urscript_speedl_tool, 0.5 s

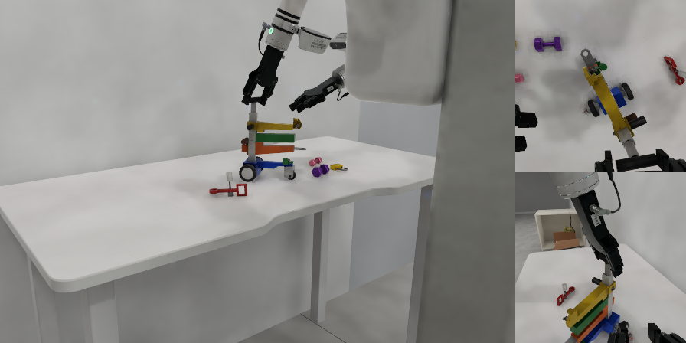R 109 146 1236, -81 49 -33, -38 0 93, 30. L -4 117 1151, -36 92 16, -62 -11 -78, 59. Camera 318, 0 26 97, 100 0 0

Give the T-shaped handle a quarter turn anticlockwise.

speedl(in_tool([0.001, 0.004, -0.002, 0.00, -0.01, 0.01]), a=5) # right
rq_move(128) # right
speedl(in_tool([0.000, 0.000, 0.000, 0.00, -0.01, 0.00]), a=5) # left
rq_move(178) # left
